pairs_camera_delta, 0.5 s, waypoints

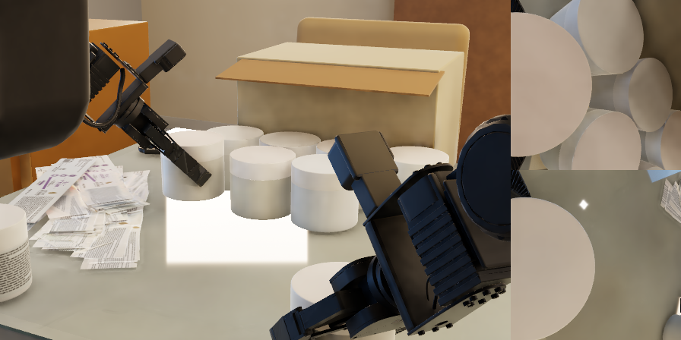R 77 168 716, -29 51 81, 91 -12 39, 104. L -88 8 1171, 64 60 47, 38 28 -88, 99. Camera 397, 0 -95 -30

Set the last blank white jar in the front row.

R: position x=+5 y=-21 z=+5 rotation rx=+0.4 ry=+0.4 rz=+0.2 grip=-46 | L: position x=+17 y=+12 z=+8 rotation rx=+0.0 ry=+0.2 rz=+0.1 grip=+9
